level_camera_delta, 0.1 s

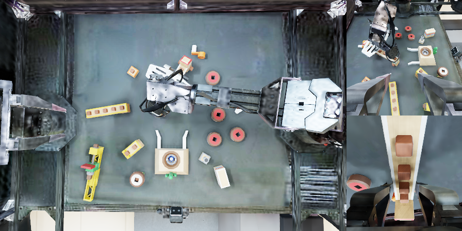R 5 637 168, 27 88 40, -86 3 51, 31. L -250 394 2, 78 62 -2, -3 0 -100, 43. Camera 700, -2 100 4, 100 2 0

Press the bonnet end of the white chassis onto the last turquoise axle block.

R495496499501499503469 L500500500500500500501
